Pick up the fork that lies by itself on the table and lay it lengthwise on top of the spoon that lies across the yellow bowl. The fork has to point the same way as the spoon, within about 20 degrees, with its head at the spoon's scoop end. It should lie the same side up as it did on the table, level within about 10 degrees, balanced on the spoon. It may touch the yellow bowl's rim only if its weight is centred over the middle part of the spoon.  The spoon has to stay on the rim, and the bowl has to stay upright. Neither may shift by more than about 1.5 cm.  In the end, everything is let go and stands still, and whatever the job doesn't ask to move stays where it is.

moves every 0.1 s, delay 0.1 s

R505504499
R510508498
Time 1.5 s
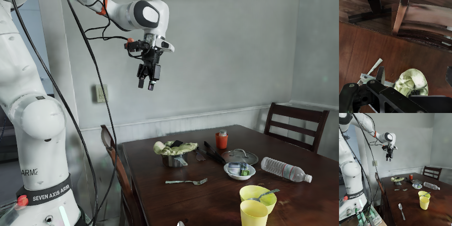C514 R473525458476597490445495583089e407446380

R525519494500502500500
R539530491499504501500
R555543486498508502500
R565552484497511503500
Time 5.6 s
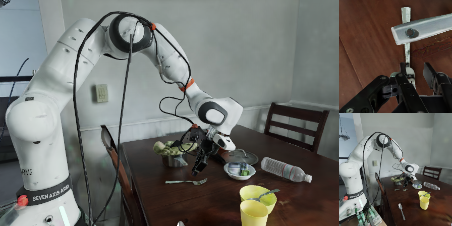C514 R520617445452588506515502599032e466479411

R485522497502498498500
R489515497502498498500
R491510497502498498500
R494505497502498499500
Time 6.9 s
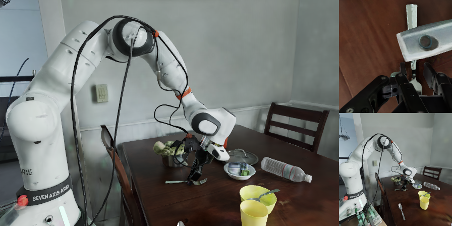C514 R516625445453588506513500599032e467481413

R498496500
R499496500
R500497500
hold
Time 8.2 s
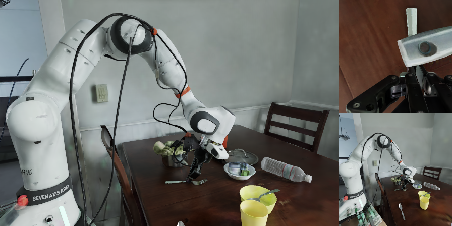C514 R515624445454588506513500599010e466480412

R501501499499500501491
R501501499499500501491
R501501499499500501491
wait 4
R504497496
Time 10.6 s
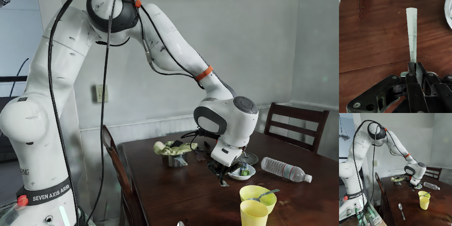C514 R546605421499588547600502499010e461467397

R509477483498555499491
R510477483498555499491
R512477482498555500491
R514477479498552500491
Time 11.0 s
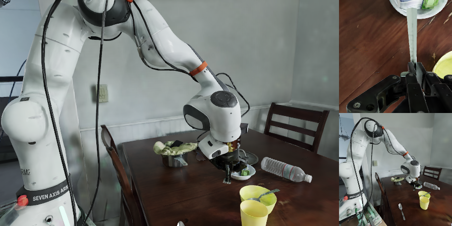C514 R554601417524589540585501447010e456464398

R517478476499549500491
R517484471499539499491
R518490467499531499491
R513495470499520498491
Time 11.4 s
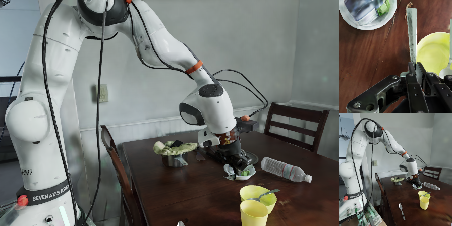C514 R560597412536589527556502417010e454463401

R510500474498512498491
R505502482498507498491
R502502488497505498491
R501501491497504498491
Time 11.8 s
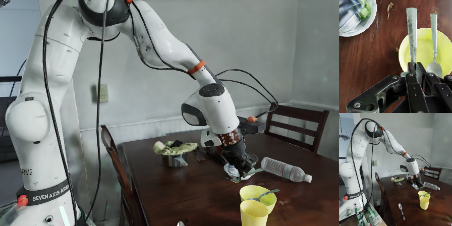C514 R562597407538589524549503413010e455464401

R501499492497503498491
R500498493498503498491
R500497493498503498491
R499498494498502498491
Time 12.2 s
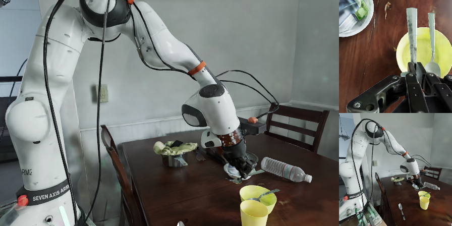C514 R563597406539589523548502412010e455464401

R498499497
R497500499
R496500501
R496501501
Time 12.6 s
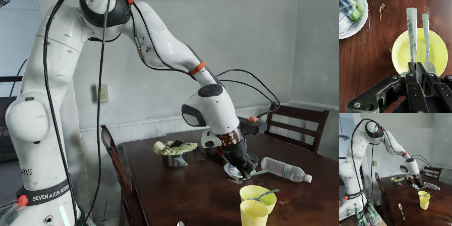C514 R563597405541589521546500411010e455464401

R496500500
R497500500
R498499500
R499498500
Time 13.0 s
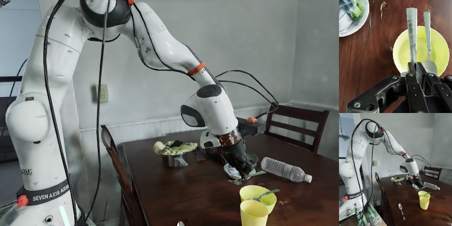C514 R563597405540589521547500412010e455464401

R500498500
R500498500
R500498500
R500498500
R500498500
R500498500
R500498500
hold
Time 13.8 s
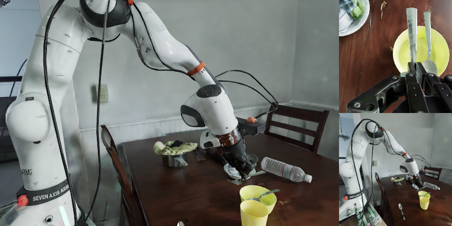C514 R563597405540589521547499412010e455464401

hold
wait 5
R503502497
R507503495
R515509489
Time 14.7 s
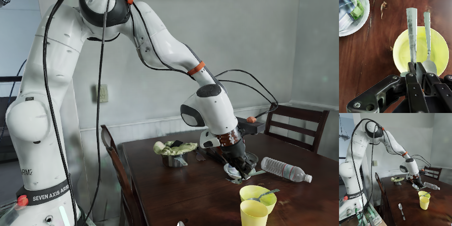C514 R563597405541589521547499412010e455464401

R522514485
R527520485
R530526486
R527531491
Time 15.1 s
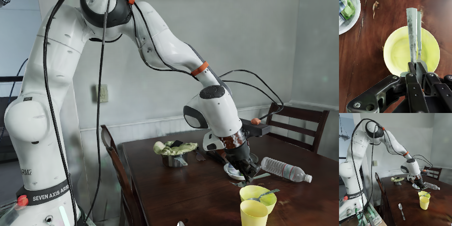C514 R566598399541589520546499411010e458466400

R524533495
R519531500
R516528502
R513522504
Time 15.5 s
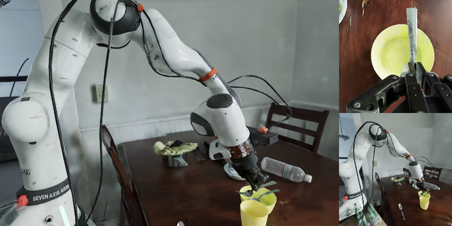C514 R569605397541589520546499411010e463470400

R512518504
R511514503
R510512503
R510511502
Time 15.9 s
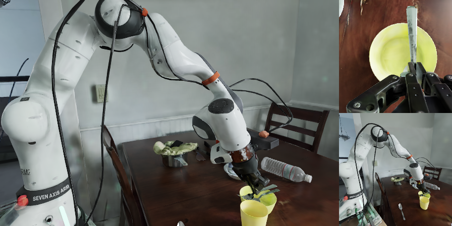C514 R570607397541589520547499412010e465472401

R509511502
R509511502
R509512502
R508511502
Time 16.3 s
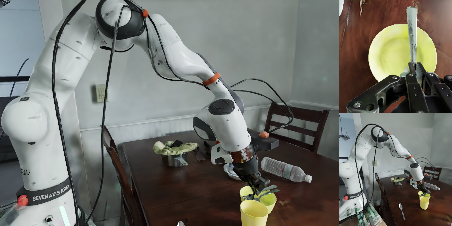C514 R571608398541589521547499412010e465473401

R506509501
R504507502
R503505502
R502503502
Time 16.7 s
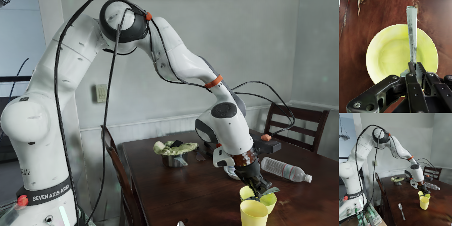C514 R572610398541589521547499412010e467474401

R501502501
hold
hold
R501501501501500501523
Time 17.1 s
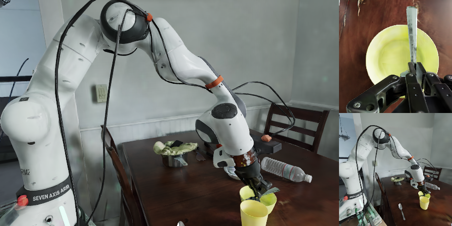C514 R572610398541589521547499412010e467475401

R501501501501500501523
R501501500500500501522
R500501499500500501513
hold
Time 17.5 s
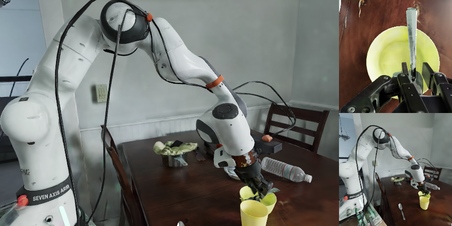C514 R572610398540589522547500412033e467475401

hold
hold
hold
hold
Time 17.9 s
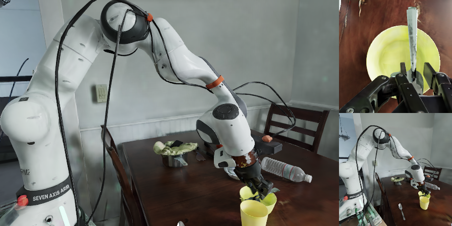C514 R572611398540589522548500412032e468475401

hold
hold
hold
R499496500
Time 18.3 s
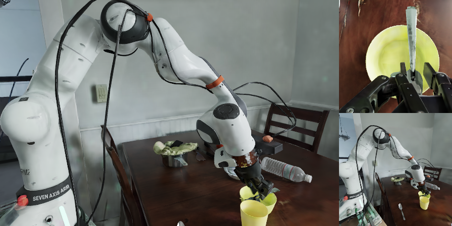C514 R572611398540589522547501412032e468475401

R499493501
R498483501
R497473501
R493458500500500499540
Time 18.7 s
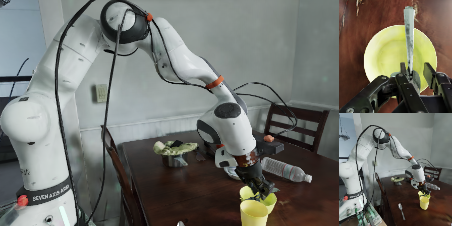C514 R573609397539590521547500412032e466474401

R487445500501500499540
R476440498501500500540
R466438496502500500540
R461447494502500500536
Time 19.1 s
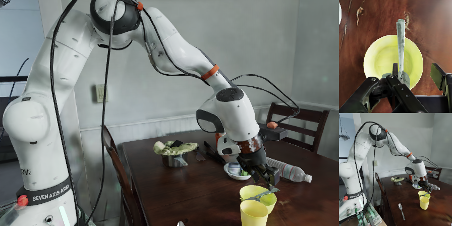C514 R573595395541589519547498412061e460468399

R459456494502500501527
R463469497502499501519
R469478500502499501510
R476486503
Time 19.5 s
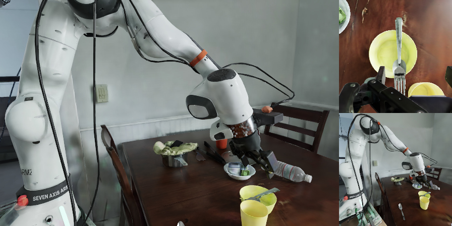C514 R567585392540589520546499411089e452460396

R482491504
R486493505
R488494505
R490494505
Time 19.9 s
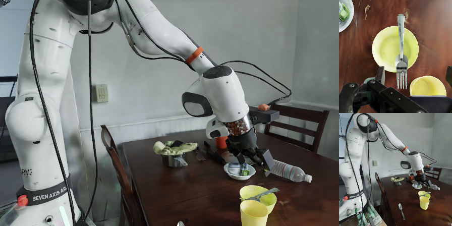C514 R564585392540589520546500411089e449458394

R491493505
R494494503
R497496501
R499498499
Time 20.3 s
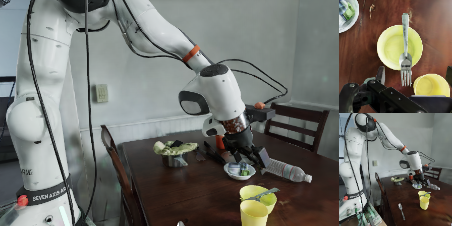C514 R562583393540589522547501412089e447457394

hold
R502502499
R502502499
R503502499
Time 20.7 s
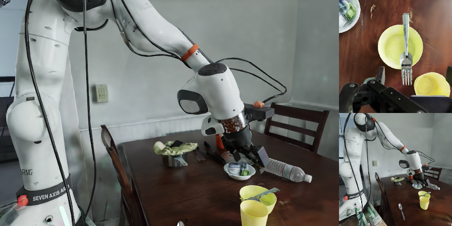C514 R561583393540589522547501412089e446456393

R503502499
R503502499
R503502499
R503502499
R503502499
R503502499
R503502499
R503501500
R503500500
R503500500
R502500500
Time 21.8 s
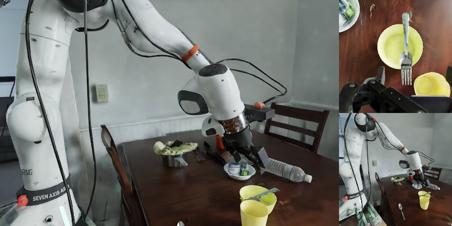C514 R562583393540589522547500412089e446457394

hold
hold
hold
hold
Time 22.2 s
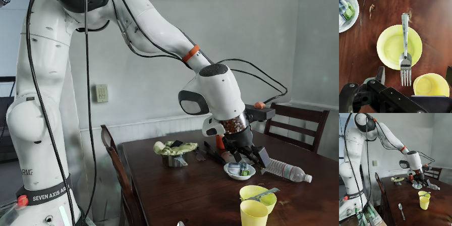C514 R562583393540589521547500412089e447457394

hold
hold
hold
hold
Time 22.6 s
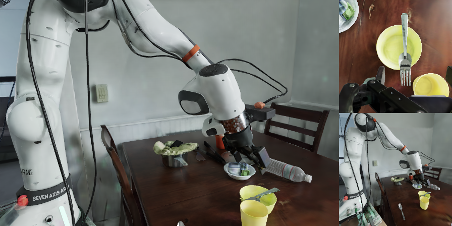C514 R562583393540589521547500412089e447457394

hold
hold
hold
hold
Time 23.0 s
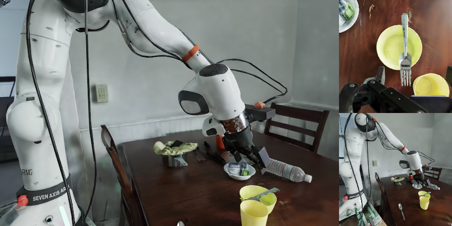C514 R562583393540589521547500412089e447457394

hold
hold
hold
hold
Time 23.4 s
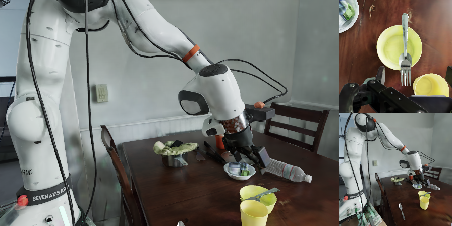C514 R562583393540589521547500412089e447457394

done
